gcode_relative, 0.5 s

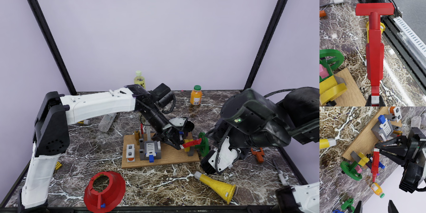R 130 -154 270, 51 38 -77, 42 67 61, 30. L 188 -67 155, -41 -61 -68, -87 48 9, 8. Camera -171 -6 653, 76 1 -65, 0 -100 -1

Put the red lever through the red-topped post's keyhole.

T1 G91 G1 X0.0 Y0.0 Z0.0 A0.0 B0.0 C0.0 S29.8
T2 G91 G1 X-0.5 Y-4.1 Z-1.4 A-0.2 B0.1 C-0.4 S0.0
